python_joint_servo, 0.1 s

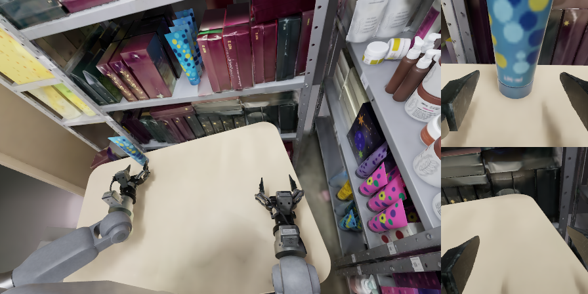R joints -99 76 33 127 12 -12 0, 424 -209 88, 95 14 -26, 15 -99 1, 88. L joints 71 -29 5 -115 -50 -15 -54, 477 380 53, 93 28 -26, 29 -96 0, 79. Camera 148 -206 728, 51 27 -82, 14 -96 -23
right.servo_j([-1.735, 1.325, 0.568, 2.220, 0.203, -0.210, -0.002])
right.gripper.move(0.088)
left.servo_j([1.247, -0.502, 0.092, -2.008, -0.879, -0.260, -0.951])
left.gripper.move(0.079)

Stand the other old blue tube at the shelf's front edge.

left.servo_j([1.201, -0.527, 0.090, -1.962, -0.895, -0.238, -0.919])
